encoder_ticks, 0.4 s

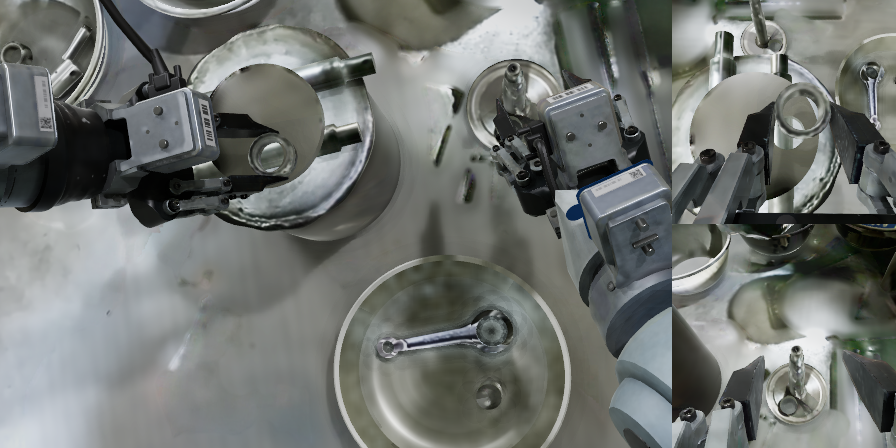R joints -42 27 -38 105 63 -5 22, 465 -208 207, 71 29 -65, 38 -93 0, 54. L joints -22 -48 90 -105 -67 23 8, 406 -16 279, 12 -56 -82, -98 -21 0, 34. Camera 300 -194 880, 9 21 -97, 2 -98 -21
1573,2352,1611,3239,2765,1991,2293,54,1799,1497,3075,855,1283,2312,2137,34

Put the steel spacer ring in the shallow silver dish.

1573,2352,1611,3239,2765,1991,2293,55,1843,1486,3073,762,1262,2336,2014,0
